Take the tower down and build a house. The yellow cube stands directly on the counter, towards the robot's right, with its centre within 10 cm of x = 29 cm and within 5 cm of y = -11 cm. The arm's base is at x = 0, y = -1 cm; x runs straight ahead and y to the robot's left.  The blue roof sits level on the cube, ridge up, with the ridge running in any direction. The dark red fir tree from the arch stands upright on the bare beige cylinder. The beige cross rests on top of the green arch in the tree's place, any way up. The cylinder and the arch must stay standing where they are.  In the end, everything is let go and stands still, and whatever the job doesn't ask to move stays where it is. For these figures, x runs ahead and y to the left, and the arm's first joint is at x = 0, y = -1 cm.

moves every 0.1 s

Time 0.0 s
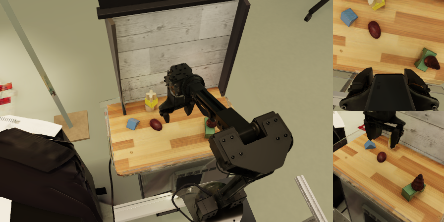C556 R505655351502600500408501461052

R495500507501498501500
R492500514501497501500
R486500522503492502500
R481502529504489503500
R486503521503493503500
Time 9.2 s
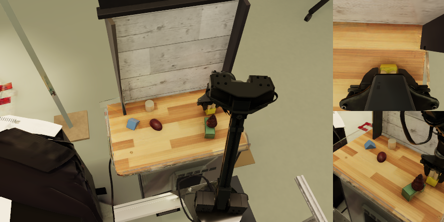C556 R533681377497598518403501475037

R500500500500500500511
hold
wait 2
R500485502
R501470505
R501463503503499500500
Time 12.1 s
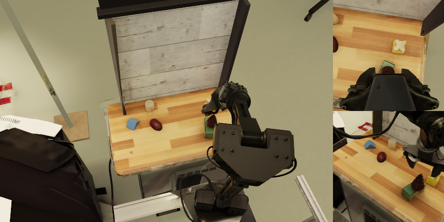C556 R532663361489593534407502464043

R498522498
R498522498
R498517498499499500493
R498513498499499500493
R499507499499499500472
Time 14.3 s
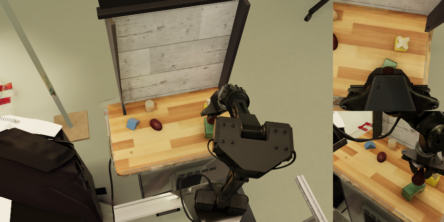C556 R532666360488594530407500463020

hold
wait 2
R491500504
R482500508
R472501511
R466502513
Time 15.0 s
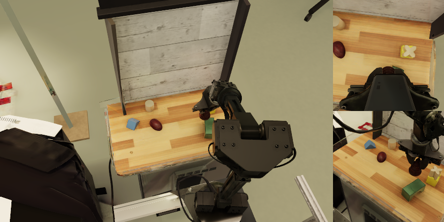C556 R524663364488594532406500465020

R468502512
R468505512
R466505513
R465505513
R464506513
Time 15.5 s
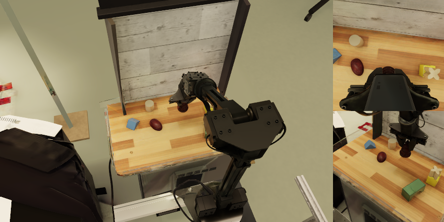C556 R509663370488594532406500465020

R463507514
R464507513
R465508512
R470509510
R475509508
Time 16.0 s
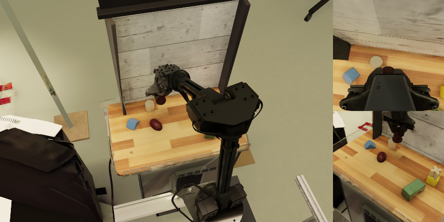C556 R492664377487593534407500464020

R482508505
R486509504
R489510503
R490511502
R492510502
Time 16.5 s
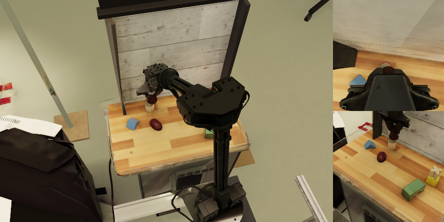C556 R486667379487593533407500464020

R492508502
R495509501
R498511500
R500513499
R500511499
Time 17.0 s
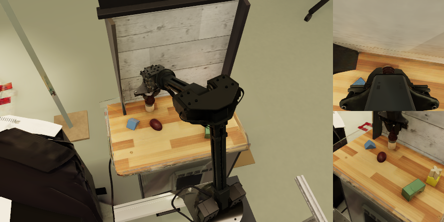C556 R485669380487594533407500463020

R500508499
R500505499
R500505499
R500505499
R500505499
R500503499
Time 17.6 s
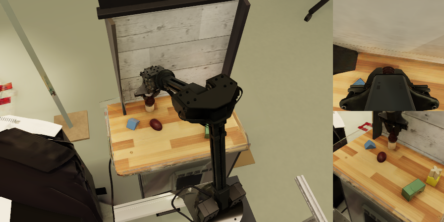C556 R485670380487594533407500464020

R500502499
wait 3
R500501500500500500504
R500502500500500500490
R500502500500500500493
R500501500500500500520
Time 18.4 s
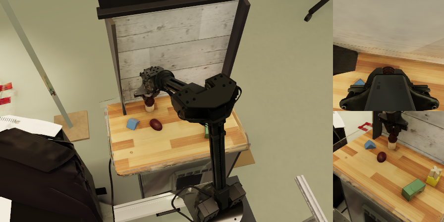C556 R484671380487593533407500463023

R500500500500500499520
R500500500500500499513
hold
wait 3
R500489501
R500478502
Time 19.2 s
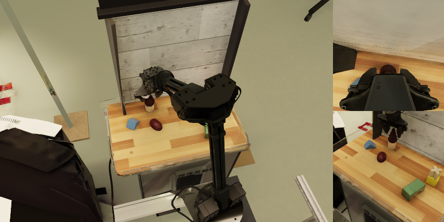C556 R485671379489595531407501464038

R511475501499500500514
R522475502499501500514
R531480501498503500508
R538488500496505500500
R536493499495504499500
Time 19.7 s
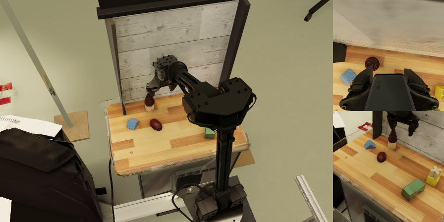C556 R496663380492596526406502465052

R536496499494504499500
R538499498493505499500
R537500497493505499500
R536501497493505499500
R537502497493505499500
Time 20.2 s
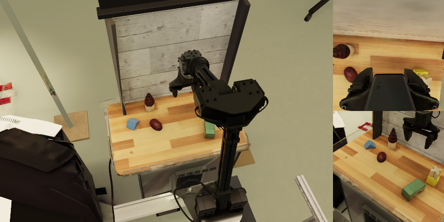C556 R513664378497599514404501472052

R536503498493505499500
R535504498494504499500
R531506497494504499500
R527506498495504499500
R517503500497502499500
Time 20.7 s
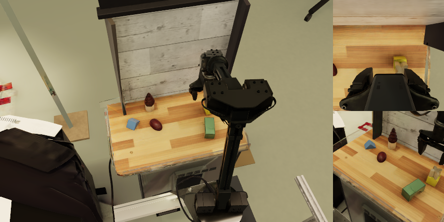C556 R527666377499600504402500479052

R514503500498501499500
R513504500498500499500
R514504499
R512504499498500500500
R509502500
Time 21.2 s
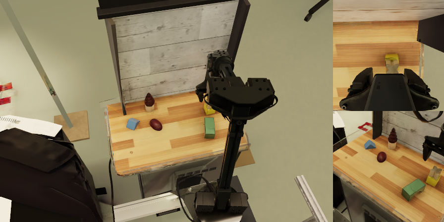C556 R532668376500600501402500480052

R506504500
R503505500
R503507500
R503507500
R503505500
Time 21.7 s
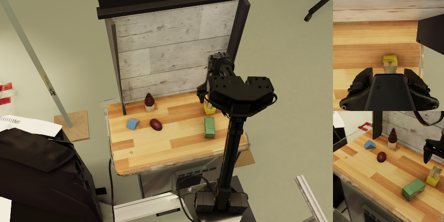C556 R532670377500600501402500480052

R502502500
R502500500
R502500500
R502500500
R502500500
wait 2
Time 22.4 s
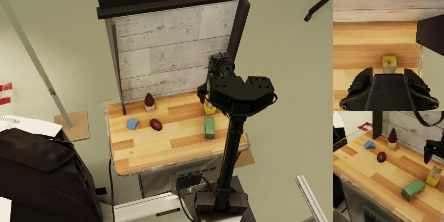C556 R533671377500600502402500480052

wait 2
R501506500
R501511500
R500515499
R500514499
R500511499499500500487
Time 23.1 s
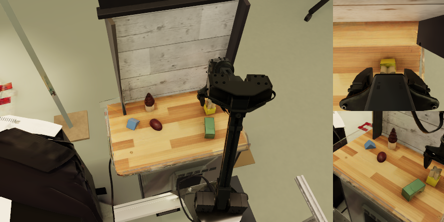C556 R533675377500600502402501479049

R500509498499500500487
R500505499500500500470
R499502499500500500476
R500501499499500500487
R499501499499500500492
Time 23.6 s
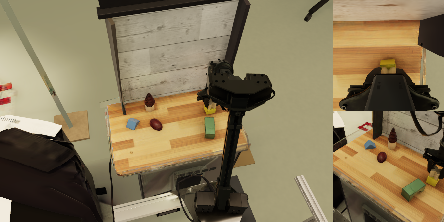C556 R533677377501600502402501479024

R499500500500500500492
R499500499499500500492
R500494501
R500486505
R500479504
R500473504
R501481502
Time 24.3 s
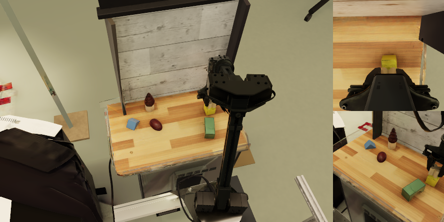C556 R533673376500600497402499479024

R501488504503501500490
R501494502
R501495502
R501495502
R501495502
R500496501
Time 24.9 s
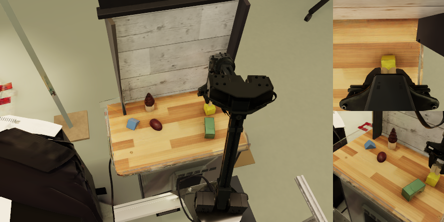C556 R533672377500600499402500479024

R500498501
hold
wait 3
R499500490
R497500480
R495502471
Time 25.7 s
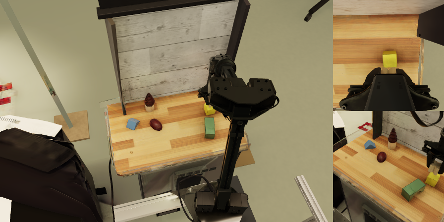C556 R533670372500600500402500479024

R494506470
R494506474
R496504483
R496506488
R496509490
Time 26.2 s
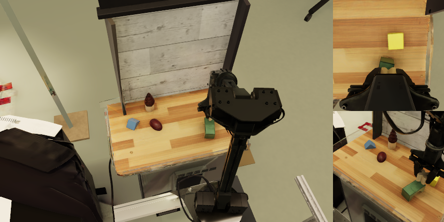C556 R532673363500600500402500480024

R496510489
R496508491
R496507493
R497505496
R497506498
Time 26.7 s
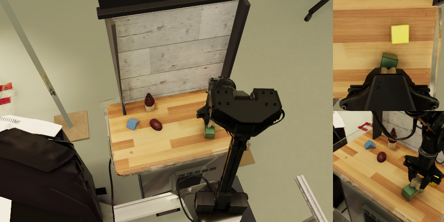C556 R532675360500600500402500479024

R498508499
R498509498
R498508498
R498506498
R498504498
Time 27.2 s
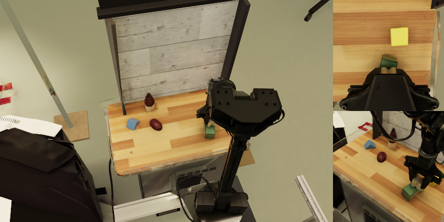C556 R532676361501600503402501479024

R498504498
R498504498
R499504498
R499503498
hold
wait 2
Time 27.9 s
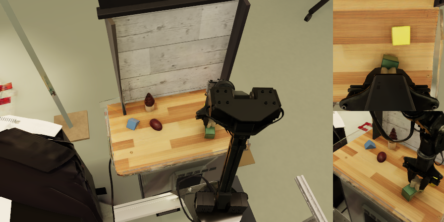C556 R531677360501600502402501479024

R500500500500500500516
R500500500500500500516
R500500500500500500511
hold
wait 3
R501487503
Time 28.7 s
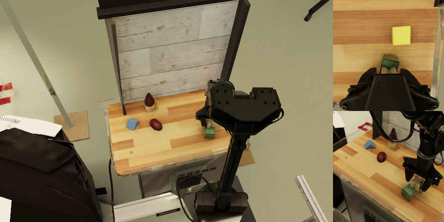C556 R531677360501600501402501479039

R503475505
R489475506501502499500
R474478508504504499500
R479486504
R478491503503501500500
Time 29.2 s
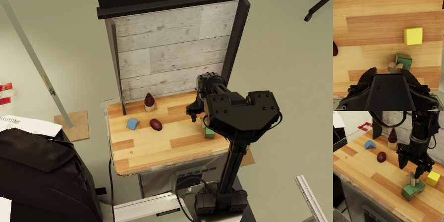C556 R523671360500600499401500485039

R470493504503506499500
R467493505503506499500
R466494504504506499500
R464496504505509499500
R465497504504507499500
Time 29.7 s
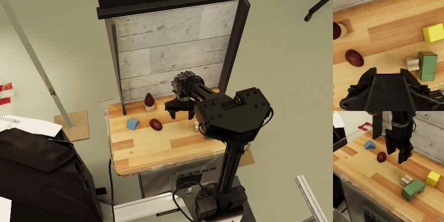C556 R508669361502600504400502504039

R465498504505507499500
R464499505505510500500
R466501503504509500500
R466502504504509499500
R464504503504509499500
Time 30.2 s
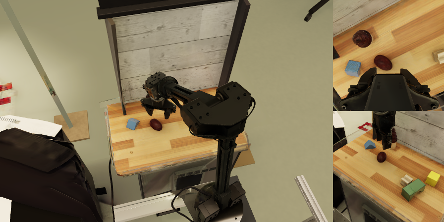C556 R491670362504599511403501526039

R465504503504507499500
R467506502503506499500
R471506503503507499500
R476506502502506499500
R485503501
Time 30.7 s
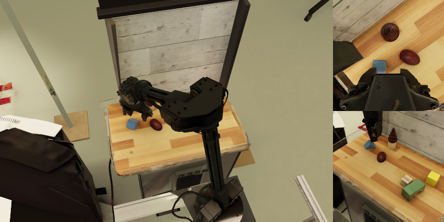C556 R477673363505599515408499539039

R490505501501501499500
R490506502501502499500
R490506502501502499500
R492504501
R495502501
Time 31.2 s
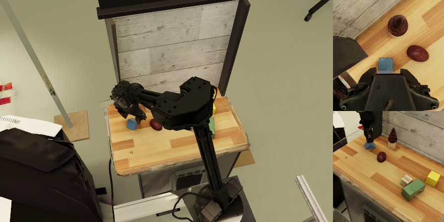C556 R473676362507599515409500542039

R497503502
R499504502
R499506502
R499506501
R500504501
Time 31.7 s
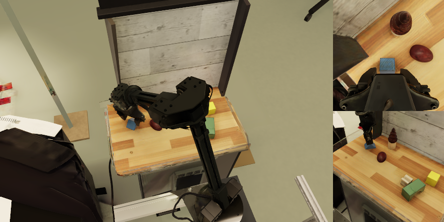C556 R472679363507599515409500542039

hold
hold
R500498502
R500498502
hold
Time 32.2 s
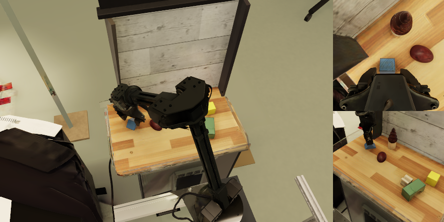C556 R472679363507599515409500542039

hold
R500505500500500500507
R500511499501500500507
R501514498
R500513499
R501511498
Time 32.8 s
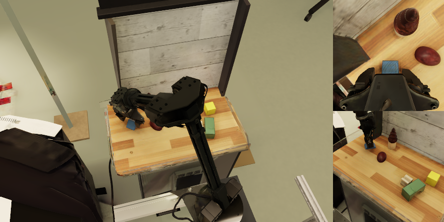C556 R471683364506598518409498542045

R501508498
R500504499499500500476
R501502499499500500476
R500501499500500500486
R500500499500500500493
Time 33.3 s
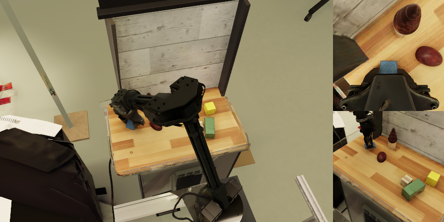C556 R471684363506598517409499542029

R500500499499500500493
R500500499499500500493
R498494501
R496487503
R497479502
R497472502
R498480501
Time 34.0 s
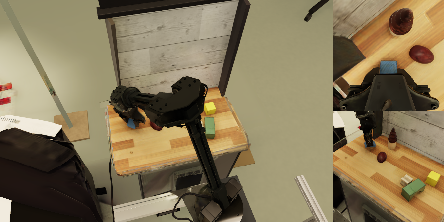C556 R472680363510598515409503542029

R497488502
R498495501
R498496500
R498496500
R498496500
R498496500
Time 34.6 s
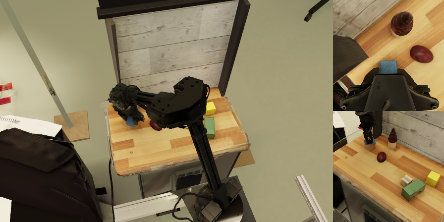C556 R472679363509598515409502542029

R499497501
R499498501
hold
hold
hold
R510498497500498500490
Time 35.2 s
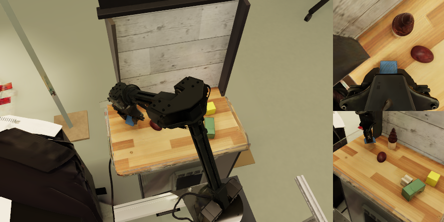C556 R471678363509598516409502541029

R520496496500495500490
R530495499501493500490
R537497504501493501490
R537497506500494501490
R537498508500493500490
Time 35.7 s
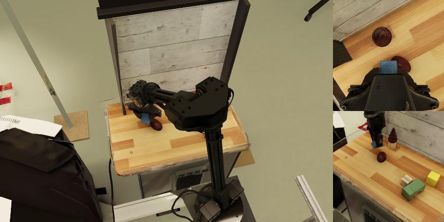C556 R485675364506598517403501525029

R538499508500491500490
R540499509500491501490
R526499506500496501490
R526500506501496500490
R532500508501490500490
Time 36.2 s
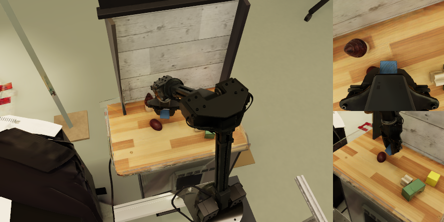C556 R499675367502598517400501506029

R539500509500490500490
R527500506500496500490
R526501506500497500490
R532502508500491500490
R539501510501491500490
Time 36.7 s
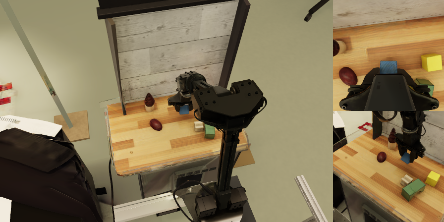C556 R513674371500599517401502488029

R528501507501497500490
R525503506500497500490
R527504507500493500490
R529504507500496500490
R523503506499498500490
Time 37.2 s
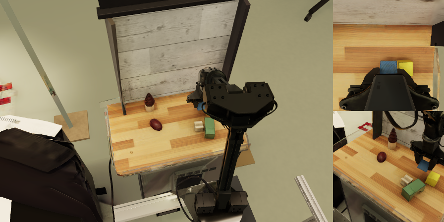C556 R526673375498598519403502477029

R517505504499499500490
R515506503499498501490
R514507502
R513506502499500500490
R510506501
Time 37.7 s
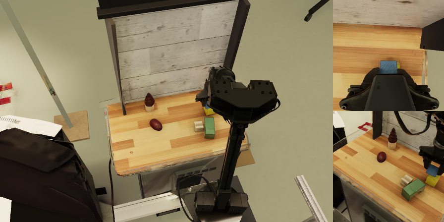C556 R531674377497598519404502473029

R507505501
R504507499
R502510499
R502512499
R502510499
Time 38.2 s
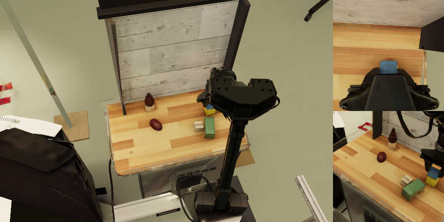C556 R532676377497598518404502473028

R502507498
R502505499
R502505499
R502505498
R502505498
R501503499
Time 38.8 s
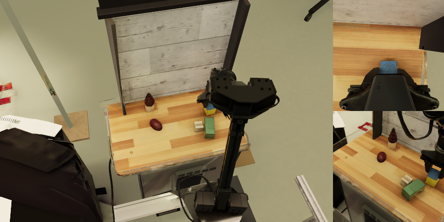C556 R532677377497598518404502473028

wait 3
R501502500
R501502500500500500522
R500502500499499500522
R499501499499500500515
hold
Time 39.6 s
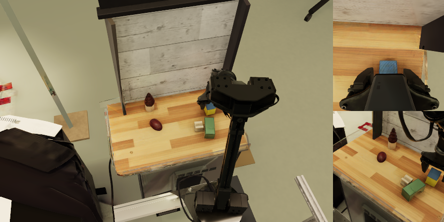C556 R533678377497598518404502473049

hold
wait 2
R501490502
R501482503
R501479502
R501475503
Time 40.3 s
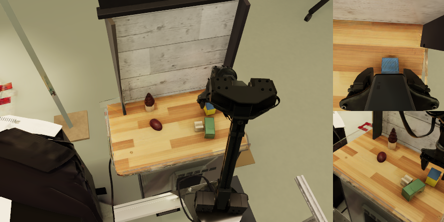C556 R532675376495599514404499473049

R499481500501493499500
R498488497500485498500
R496494493500482497500
R494495492500481498500
R493496490499481498500
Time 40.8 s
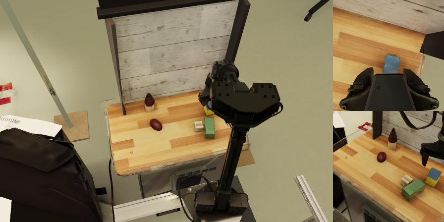C556 R532670375495599514413503450049

R492498487498481497500
R489499486498480497500
R490500486498479498500
R490500486498479498500
R491501487499480497500
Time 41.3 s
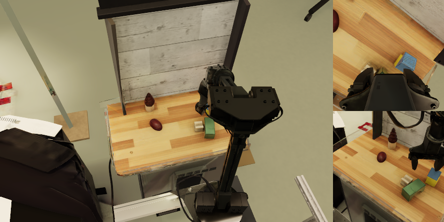C556 R527670369494599509436504423049

R491501488499480497500
R492502488498479497500
R493502490499479497500
R494503490499480498500
R495503491498480498500
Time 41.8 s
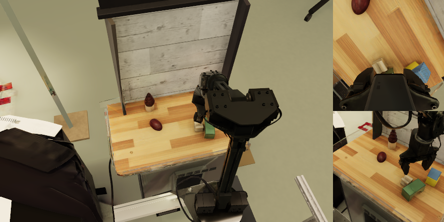C556 R524672364496600505467503406049

R495503492499480497500
R495503493499480497500
R495504493499480497500
R497504495499481498500
R498504496499481498500
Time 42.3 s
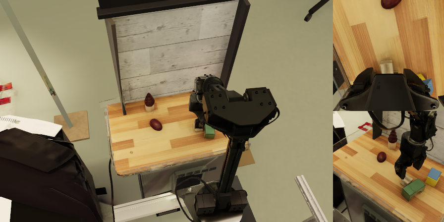C556 R522674361499600501501501400049

R499506498499489498500
R499508499500496499500
R499508499
R499509498
R500506498
